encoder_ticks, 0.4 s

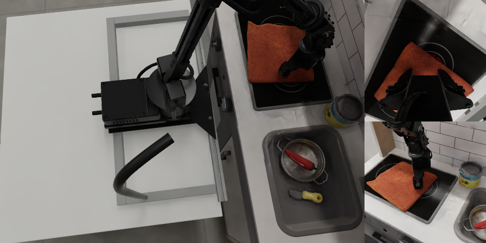R joints 10 14 31 2 42 66, 287 51 72, 2 1 -100, -84 -53 -2, 45. Camera -6 -230 695, 3 27 -96, 99 -12 0
2164,2212,2397,2068,2530,2798,45

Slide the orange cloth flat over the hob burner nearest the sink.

2099,2236,2373,2069,2537,2747,47
